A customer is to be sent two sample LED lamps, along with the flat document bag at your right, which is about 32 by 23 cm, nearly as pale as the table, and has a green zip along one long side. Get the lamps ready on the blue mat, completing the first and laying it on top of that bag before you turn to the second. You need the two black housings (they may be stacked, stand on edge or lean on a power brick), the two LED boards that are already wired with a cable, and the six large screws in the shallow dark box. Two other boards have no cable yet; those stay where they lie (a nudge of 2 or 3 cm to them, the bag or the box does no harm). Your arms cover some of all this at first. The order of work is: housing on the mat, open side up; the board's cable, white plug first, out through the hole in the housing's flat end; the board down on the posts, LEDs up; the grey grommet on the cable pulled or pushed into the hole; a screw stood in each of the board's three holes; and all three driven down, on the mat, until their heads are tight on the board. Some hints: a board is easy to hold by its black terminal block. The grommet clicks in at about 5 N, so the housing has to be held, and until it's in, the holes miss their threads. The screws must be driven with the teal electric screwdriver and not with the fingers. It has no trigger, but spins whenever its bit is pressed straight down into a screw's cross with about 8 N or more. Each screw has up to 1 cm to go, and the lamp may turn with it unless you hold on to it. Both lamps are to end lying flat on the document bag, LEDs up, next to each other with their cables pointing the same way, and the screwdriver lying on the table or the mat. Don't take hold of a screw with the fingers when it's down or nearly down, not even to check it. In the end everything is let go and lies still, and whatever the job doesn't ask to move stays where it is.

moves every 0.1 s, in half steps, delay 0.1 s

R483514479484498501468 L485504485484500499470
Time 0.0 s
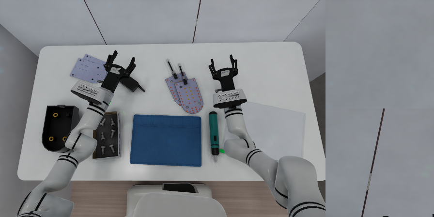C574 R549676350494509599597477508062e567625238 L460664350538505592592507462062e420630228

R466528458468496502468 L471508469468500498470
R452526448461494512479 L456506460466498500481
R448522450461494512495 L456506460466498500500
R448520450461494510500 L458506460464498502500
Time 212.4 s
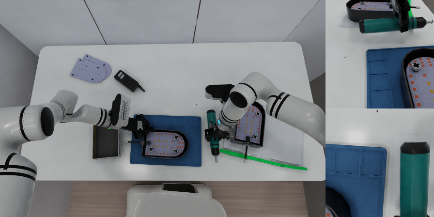C574 R539698277491598481599510504032e580591260 L482698288570571495492500400003e430592272

R470462503519480531490
R470466503519482529490
R470466503519482529490
R470468503521482529490
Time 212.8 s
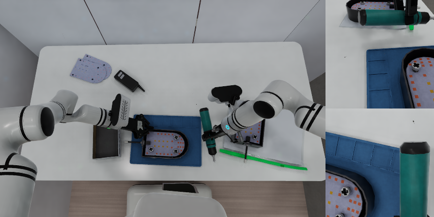C574 R533691277472596491593529522032e593588253 L482698288570571495492500400003e430592272

R470470503523482527490
R470470503525484525490
R470470505525484527490e535522444
R470472505525484525490e531526441
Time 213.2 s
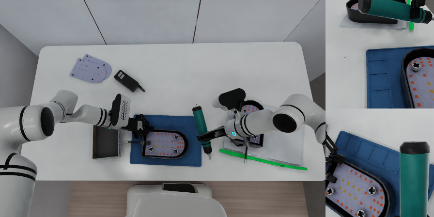C574 R527685278455589502582540541032e601590243 L482698288570571495492500400003e430592272

R470472505525488525490
R468470504529486525490
R472472505529488523490
R470474505529488523490
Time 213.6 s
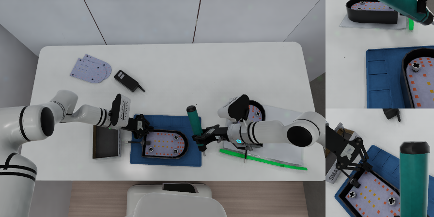C574 R521680278440579512568543559032e606595231 L482698288570571495492500400003e430592272

R470474505529488523490
R472474507529492521490
R474476509531494521490
R472476507531494521490
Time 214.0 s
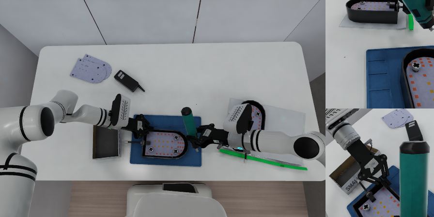C574 R515675279427564522555537575032e606603220 L482698288570571495492500400003e430592272

R474478505531494519490
R474478505531494519490
R474480507531496519490
R476484507533498520490
